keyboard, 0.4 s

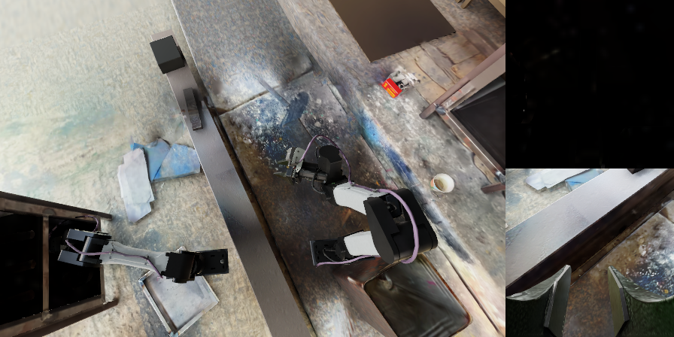R 80 817 264, -91 29 30, 30 -3 95, 40. L -789 1128 -4, -83 54 -17, -19 1 98, 19. Camera 1271, -1 95 31, 100 1 0

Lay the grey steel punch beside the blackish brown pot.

L> a2 f6 s1 x19
